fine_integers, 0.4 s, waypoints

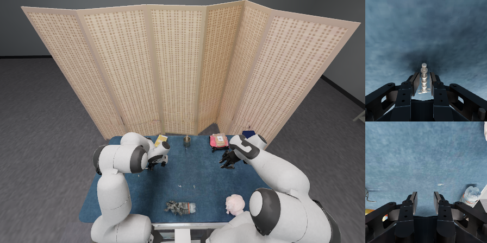R 410 -269 218, -5 51 -86, -100 -10 0, 28. L 451 282 23, -10 48 -87, -99 -9 6, 20. Camera -89 -21 1150, 69 4 -72, 6 -100 0
41014,-26946,21798,-20158,18271,5585,2833,45131,28230,2271,-20361,18901,5947,2014

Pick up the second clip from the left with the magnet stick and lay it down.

41017,-26942,21798,-20159,18270,5587,2849,46277,28944,5269,-20325,18450,5502,2811
